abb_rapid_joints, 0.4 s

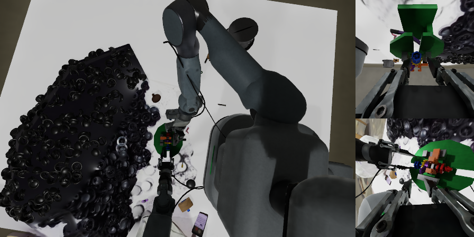R joints 30 51 -133 116 122 18 -5, 256 -72 212, 11 63 -77, 37 -74 -56, 34. L joints -15 -54 119 -101 121 20 9, 297 -7 177, 13 -76 -63, 99 17 0, 40. Camera 246 -89 1187, 2 -12 -99, -99 -16 0
T_ROB_R: MoveAbsJ [30.3,51.4,-132.6,115.8,122.3,17.6,-5.5], vmax, fine, tool0;
T_ROB_R: g_MoveTo 33.6;
T_ROB_L: MoveAbsJ [-15.2,-54.4,118.9,-100.6,121.1,19.6,8.9], vmax, fine, tool0;
T_ROB_L: g_MoveTo 40.3;

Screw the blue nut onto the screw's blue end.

T_ROB_R: g_MoveTo 34.3;
T_ROB_L: MoveAbsJ [-14.4,-53.9,118.2,-101.6,122.8,18.7,9.8], vmax, fine, tool0;
T_ROB_L: g_MoveTo 41.4;
